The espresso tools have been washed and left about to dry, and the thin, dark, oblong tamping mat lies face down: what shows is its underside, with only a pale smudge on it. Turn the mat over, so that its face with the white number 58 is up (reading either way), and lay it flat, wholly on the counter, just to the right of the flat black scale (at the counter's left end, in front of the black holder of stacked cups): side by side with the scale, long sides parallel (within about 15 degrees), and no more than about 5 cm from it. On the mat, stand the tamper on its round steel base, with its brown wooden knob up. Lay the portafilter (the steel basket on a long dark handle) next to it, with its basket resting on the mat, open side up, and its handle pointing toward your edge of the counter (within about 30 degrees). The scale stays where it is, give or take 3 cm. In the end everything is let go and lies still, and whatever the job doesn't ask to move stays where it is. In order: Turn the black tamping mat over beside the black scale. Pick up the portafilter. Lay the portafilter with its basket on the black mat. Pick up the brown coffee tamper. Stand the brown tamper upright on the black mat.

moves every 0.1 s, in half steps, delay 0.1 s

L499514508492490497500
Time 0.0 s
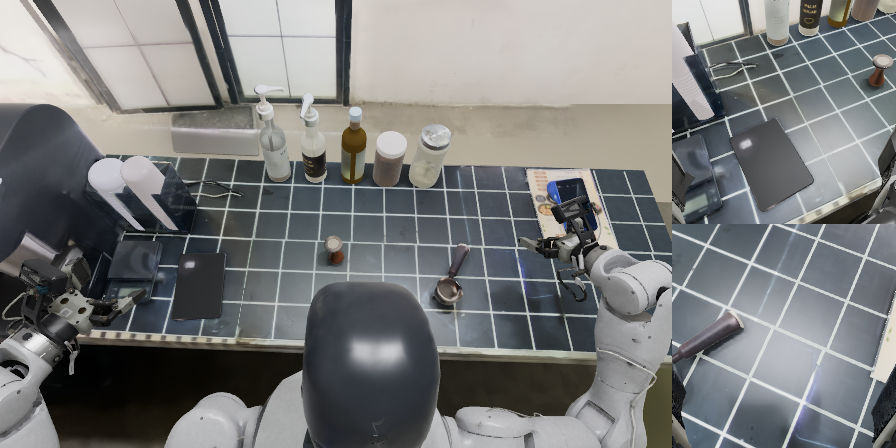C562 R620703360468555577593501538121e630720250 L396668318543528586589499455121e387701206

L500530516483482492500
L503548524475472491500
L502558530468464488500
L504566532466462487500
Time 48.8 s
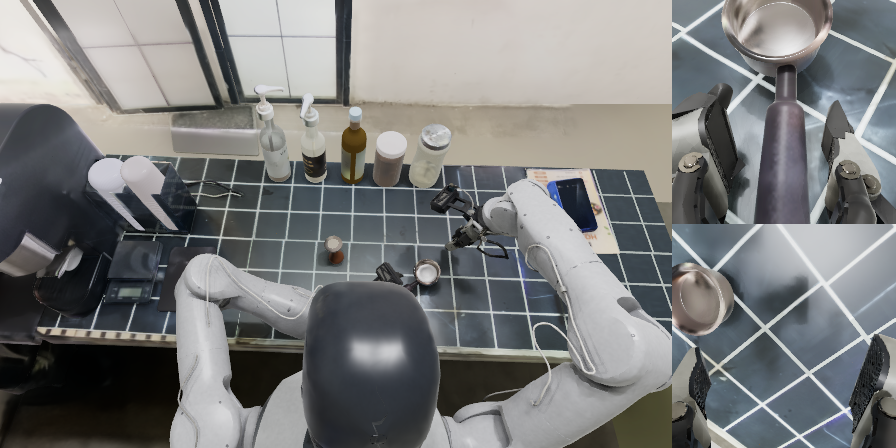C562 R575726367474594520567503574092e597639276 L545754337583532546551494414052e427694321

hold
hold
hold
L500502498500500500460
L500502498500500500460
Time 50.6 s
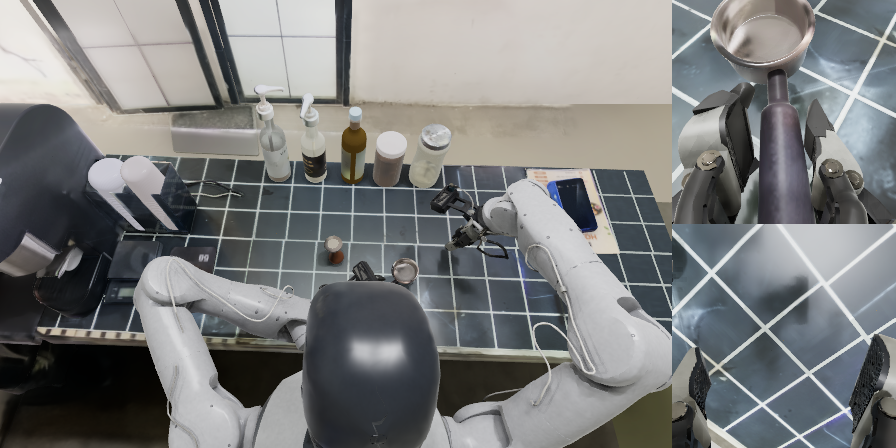C562 R575726367474594520567503574092e597639276 L527746334584533543547495412029e409683313

L380484496506504499490e386474407
L381484498506502499490e390486390
R498500498 L379486499506502499490
R480498499 L380486507504496501490
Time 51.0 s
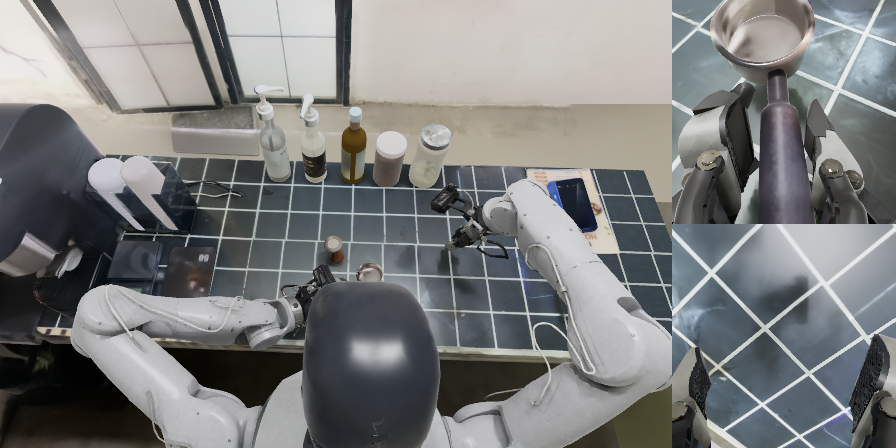C562 R575726367474594520567503574092e597639276 L503745332586533539542498409029e387679294

R459498498502500502500 L379486515504490501490
R429496496 L381482518504484497490
R408496493502502500500 L380484525504478497490
R392494493502502500495 L381482529503474495490
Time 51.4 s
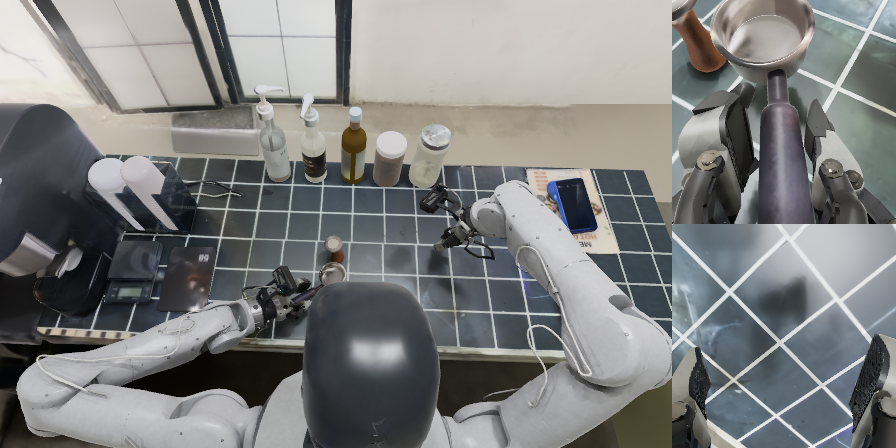C562 R563725367473594522569503572092e593637277 L475745332582536545548499412029e373689259

R388496491502500498495 L379480533505474495490e519588346
R386496492502500498495e458492516 L377482531506474497490e527544385
R385498490502500500500e458496518 L375490527502476500490
R384500490500500500500 L376490525502474500490
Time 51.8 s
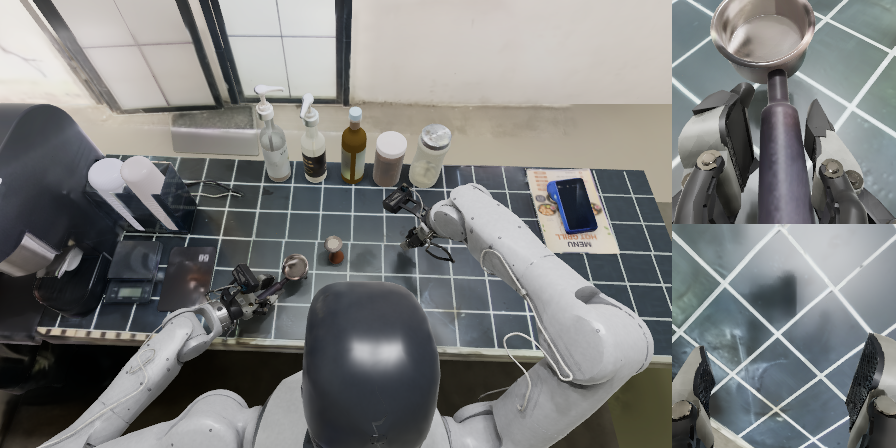C562 R544724366474593525571501570087e584635279 L455744336575534556560499420029e374704233

R386500492500502498500 L379488527502470500490
R386498492502502498495 L384488524500462500490
R386498492502500500495 L388488526500456502490
R393506497502500500495e445510526 L396486524502452502490
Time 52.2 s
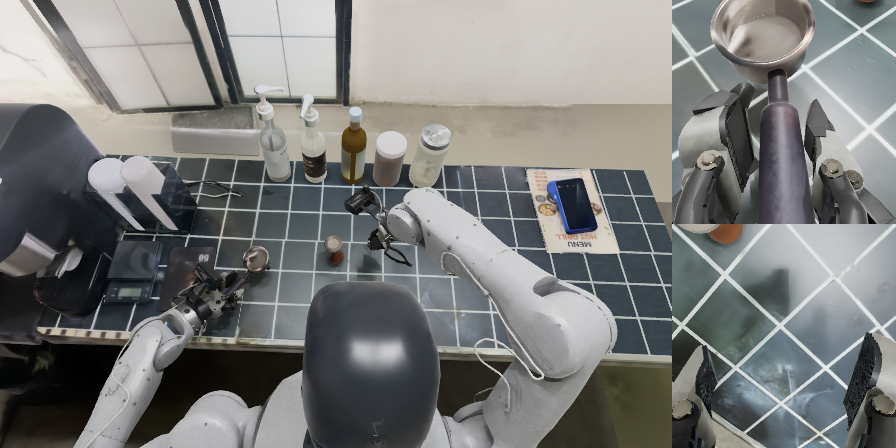C562 R522723365474593526573502568084e573634283 L431744340560536572577499436029e380707220

R399514500e448516529 L402486524502448500490
R418530503 L406486523500448500490
R432544507500500500500 L408486523500452500490
R457548510500500500495 L420490519502462502490
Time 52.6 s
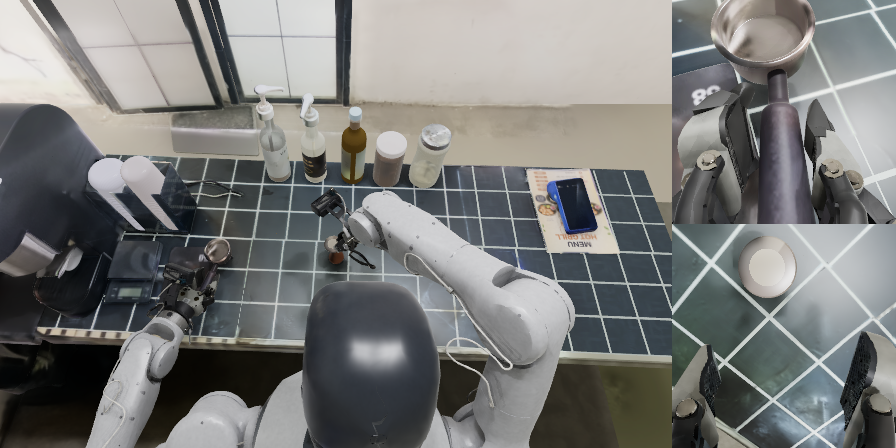C562 R502727366474593527574501568080e563638288 L408744345525538589596499473029e385710212

R469544508500498498495 L428498516502470502490
R487524506 L445504512502484500490
R496510503 L459508508502494500490
L478500505
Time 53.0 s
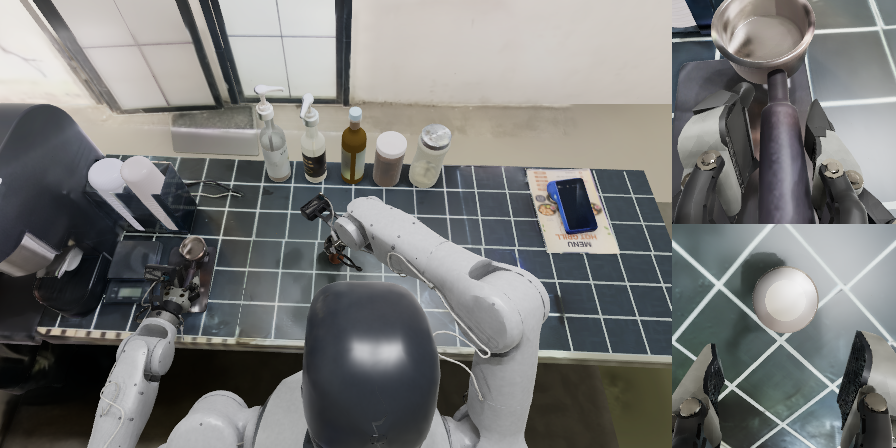C562 R498733366474593526573501568076e558641292 L397746347513539591599499486029e386711212

L493492505
L503488506
L503488506
L503488506
L501486506
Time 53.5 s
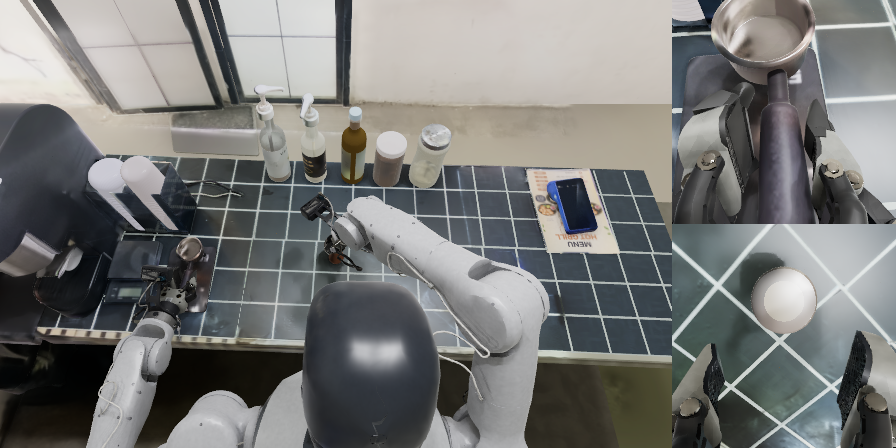C562 R498733367474593527573501568076e558641292 L396747347513539591599499487029e386711212

L501490504
L500492502
L500496502
hold
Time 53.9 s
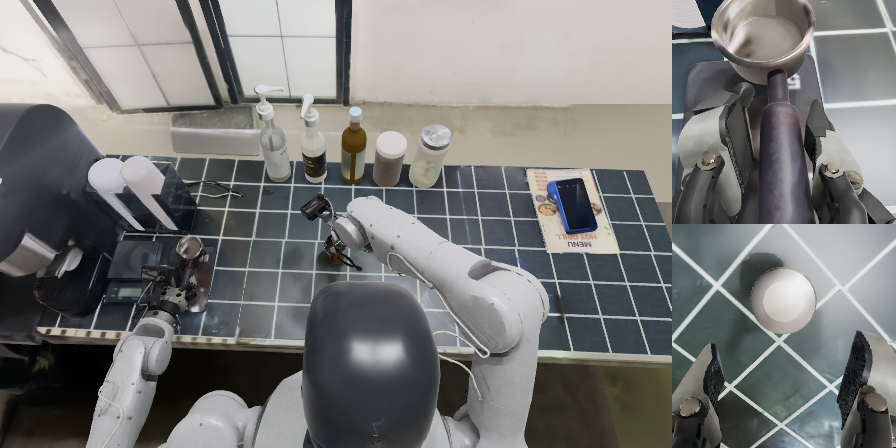C562 R498733367474593527573501568076e558641292 L396745347513538592599499486029e386712212

hold
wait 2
L500508498508502503490
L501514496517506504490
L505528489514508502490
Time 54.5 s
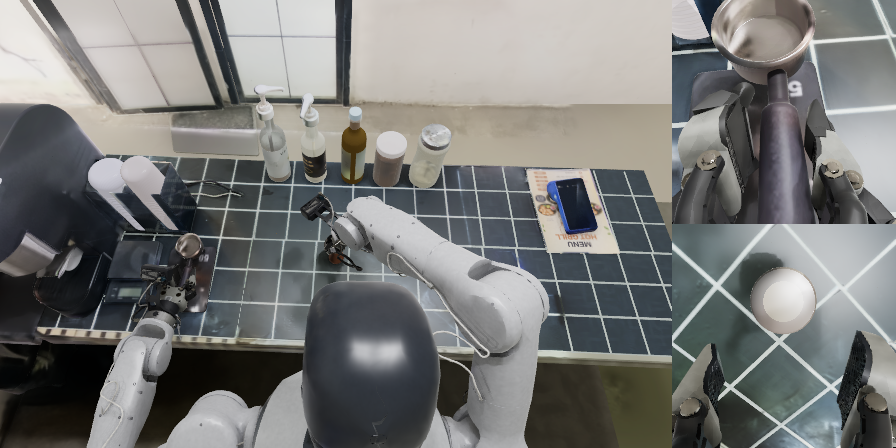C562 R498733367474593527573500568076e558641292 L396745348514533593599502485029e386712212

L503532490512508502490
L501526494508504501490
L501522496
L502512498500500498528
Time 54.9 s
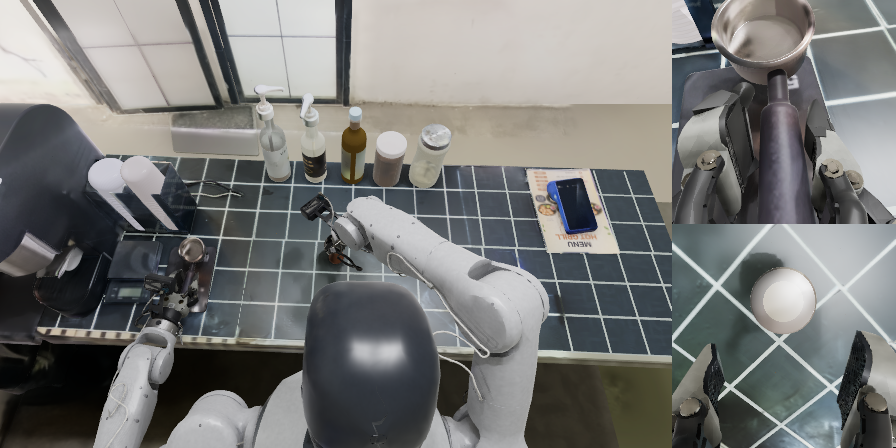C562 R498733367474593527573500568076e558641292 L397749346517526595598506481029e387713211

L502506498500500498528
L502506498498500500524
L499512496498500500507
L499512496
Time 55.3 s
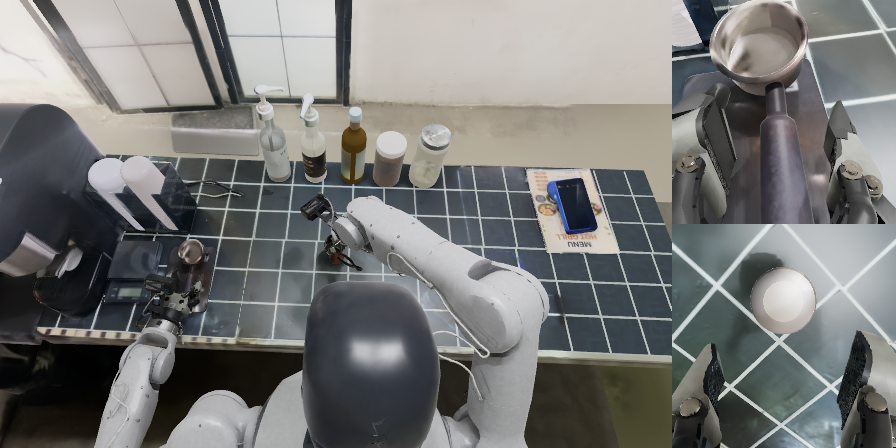C562 R498733367474593527573500568076e558641292 L397749347517524596598506481055e387714211

L501512496
L501510496
L502506498
L502504498
